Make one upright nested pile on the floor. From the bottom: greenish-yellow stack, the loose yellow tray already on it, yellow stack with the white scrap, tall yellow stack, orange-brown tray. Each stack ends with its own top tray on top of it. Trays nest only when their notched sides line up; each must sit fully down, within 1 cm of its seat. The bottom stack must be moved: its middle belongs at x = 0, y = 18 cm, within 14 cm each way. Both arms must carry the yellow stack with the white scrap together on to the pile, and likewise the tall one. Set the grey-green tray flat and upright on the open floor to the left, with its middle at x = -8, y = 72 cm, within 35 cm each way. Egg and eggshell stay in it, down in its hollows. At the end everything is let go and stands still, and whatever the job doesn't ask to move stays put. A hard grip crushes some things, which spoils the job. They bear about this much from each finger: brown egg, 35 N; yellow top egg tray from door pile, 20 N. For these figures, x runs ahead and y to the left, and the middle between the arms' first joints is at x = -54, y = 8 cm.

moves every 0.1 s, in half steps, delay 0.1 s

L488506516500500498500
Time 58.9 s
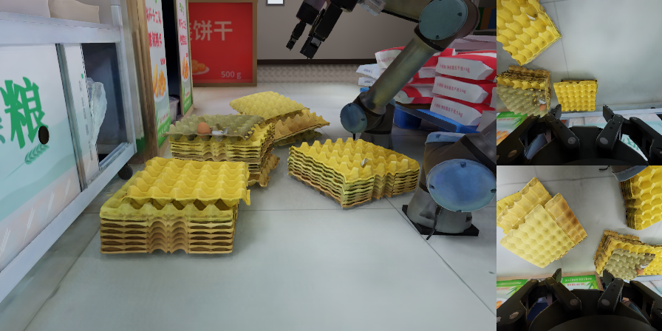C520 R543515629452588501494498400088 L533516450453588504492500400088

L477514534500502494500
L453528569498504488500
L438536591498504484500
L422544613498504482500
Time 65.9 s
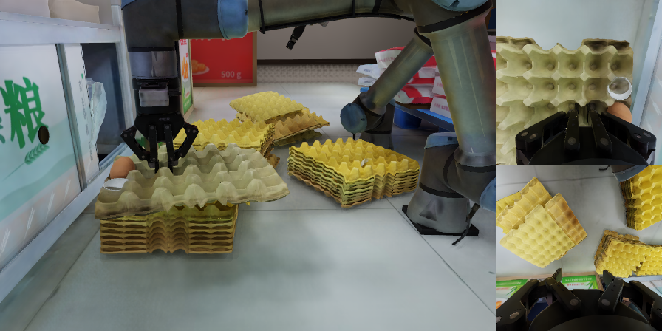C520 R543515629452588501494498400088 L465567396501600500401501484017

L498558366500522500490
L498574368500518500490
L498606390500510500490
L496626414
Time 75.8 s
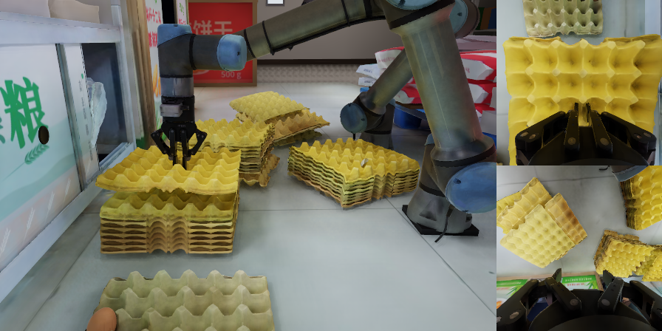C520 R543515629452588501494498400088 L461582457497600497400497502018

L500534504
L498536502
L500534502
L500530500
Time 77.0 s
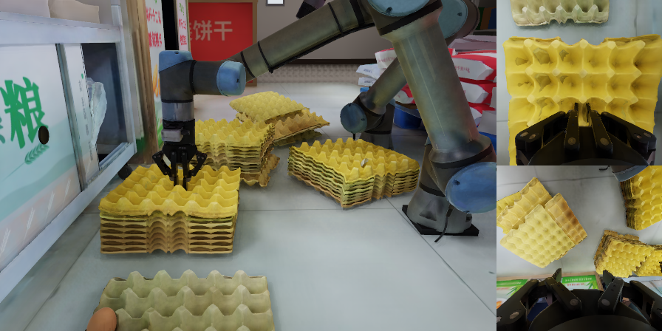C520 R543515629452588501494498400088 L461594457497600497400497502018

hold
L512498500
L522496502
L546492503
L560492503
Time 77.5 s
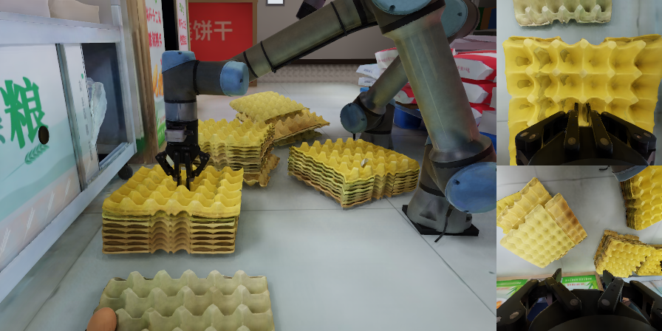C520 R543515629452588501494498400088 L464594457497600497400497502018

L580494503
L588494504
L594496506
L594496506
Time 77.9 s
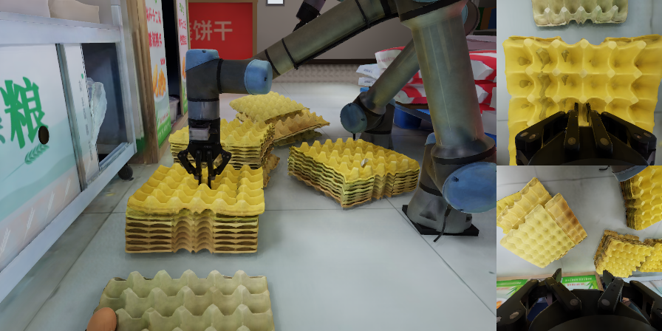C520 R543515629452588501494498400088 L480594458497600497400497502018

L594498504
L594498504
L592498504
L590498504
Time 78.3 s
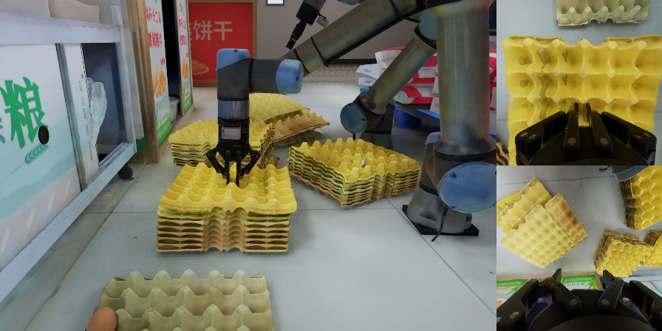C520 R543515629452588501494498400088 L498594459497600497400497502018

L578498503
L566498503
L544496503
L532498501
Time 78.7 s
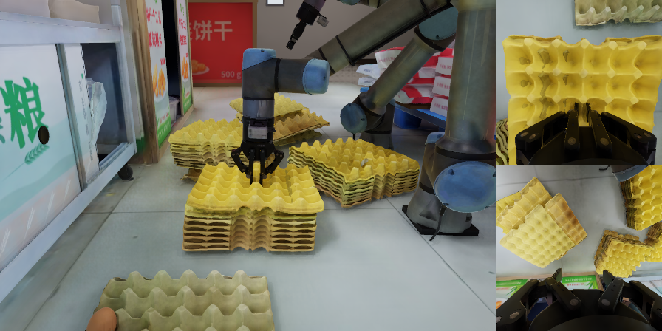C520 R543515629452588501494498400088 L510593459497600497400497502018

L514498502
L506498500
L500498500500500500518
L500498500500500500518
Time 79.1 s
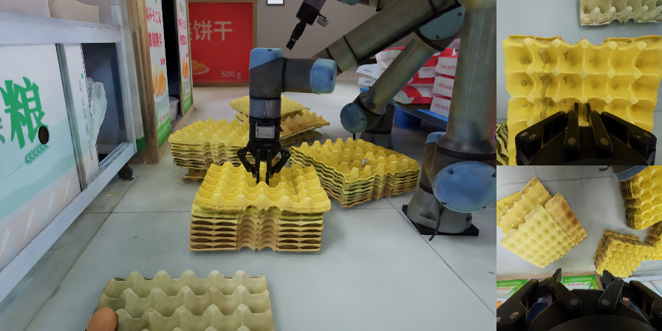C520 R543515629452588501494498400088 L512593460497600497400497502019

L500498500500500500517
hold
hold
hold
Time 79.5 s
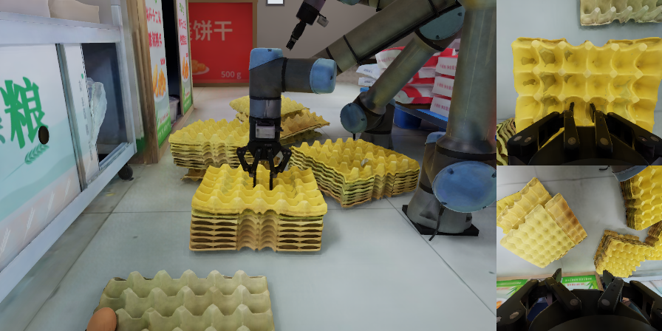C520 R543515629452588501494498400088 L512593460497600497400497502036

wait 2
R506508480502492496500 L500488500
R513516460502484492500 L500478500
R527534420506468486500 L500454500
R534544395510458482500 L500440500
R544554371514448480500 L508436516500494496500
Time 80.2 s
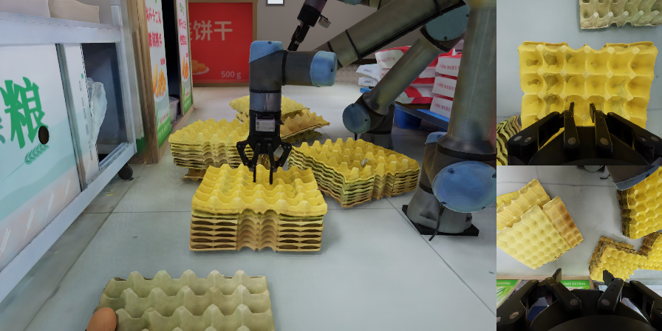C520 R547520617459591496511501401088 L512586460497600497400497502036

R548554369516448480500 L517444530502490492500
R554556369518446482500 L529458559502484490500
R558556371520446482500 L537466575504484488500
R562556377522446484500 L546476591504482488500
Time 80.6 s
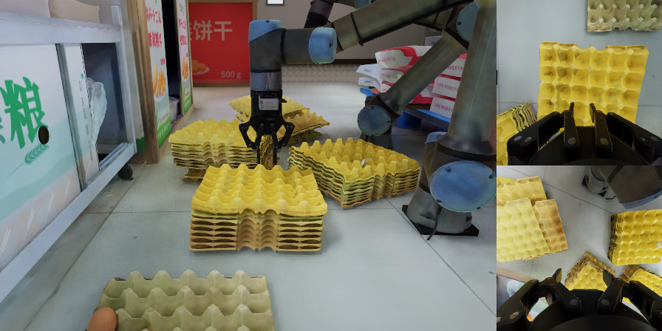C520 R556530593473596495545508411088 L517577468503600498400503494036

R564556379524446486500 L546480591506484488500
R568558381526444490500 L548484593504484488500
R572558381526444490500 L548486593506484488500
R576558387526444494500 L548488593506482488540
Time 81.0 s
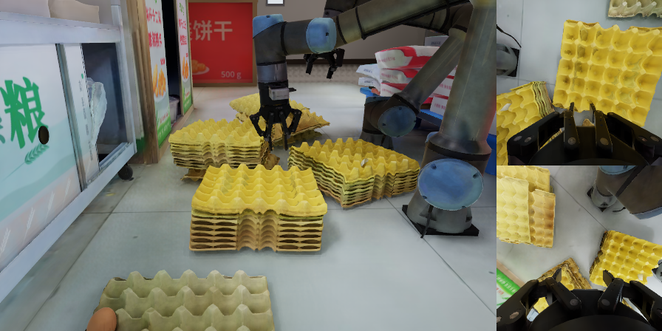C520 R569541570481598502574516434088 L525574485511599502402511484036

R578556391526446494500 L548490591506484490540
R584558392528446499500 L546490591504484490540
R588558392528446499500 L548490593506484490537
R592558396528444503500 L548490593506484488523
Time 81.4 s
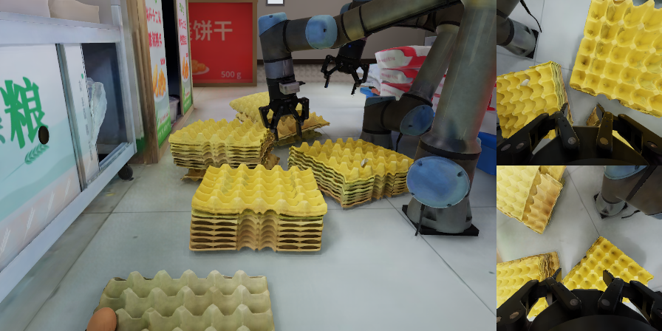C520 R584551550480597513592523467088 L534572502517598507405518474077

R594556400526444506500 L548490593506484490510
R598556406524446510500 L544490589506484490500
R602556408524446510500 L544492585506484490500
R602554414524448512500 L537494575506488492500
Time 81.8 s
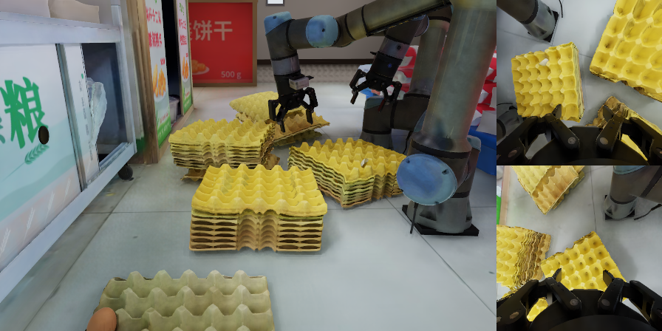C520 R602561532470593520595530505088 L542570519523596513410526465087

R601552416522448514500 L533494567506490494500
R587542430516456514500 L527496554504492494500
R575536441512464512500 L523498544504492494500
R551524459508476510500 L517500530502494496500
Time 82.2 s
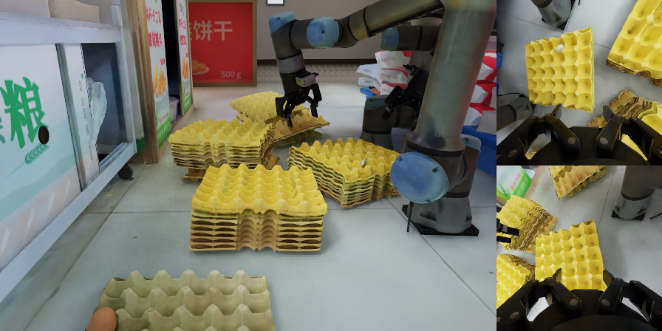C520 R618570519457588520587535536088 L548569529526595517413531461087

R537520469506482508500 L510500524
R518508486502492504500 L506502510
R508504494 L502502506
hold
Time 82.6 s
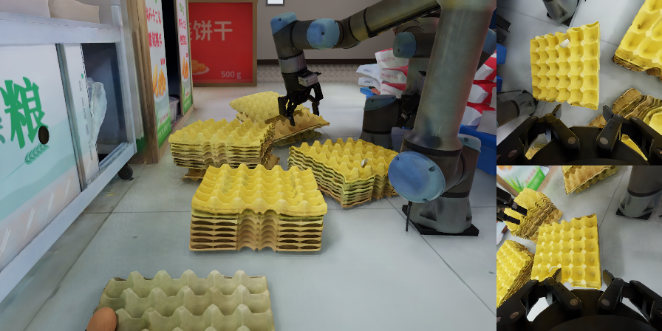C520 R623572515452586518582537543088 L549568532526595518414531460087

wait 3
R500518498 L502520500
R500536498 L502538500
R500566498 L502568498
R500582498 L502582498
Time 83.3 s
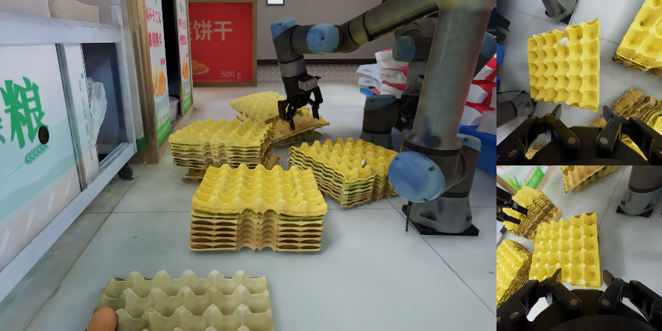C520 R623578515452586518583537543088 L549574533526595519414531460087

R500586500 L502586498
R500578500 L502580498
R500566500 L500568498
R498560500 L500562498
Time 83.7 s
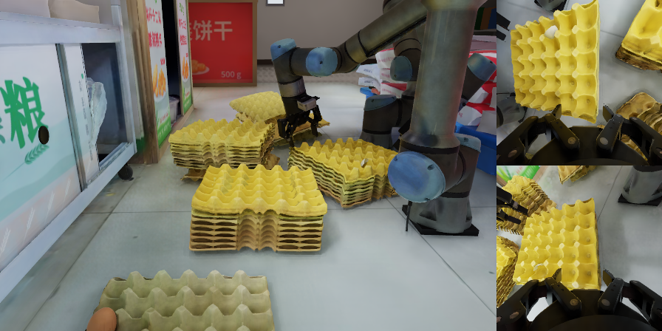C520 R623592514452586518583537543088 L549589532526595519414531460087

R500548502 L500548500
R500540502 L502540498
R500528500 L502528498
R500522500 L502522498
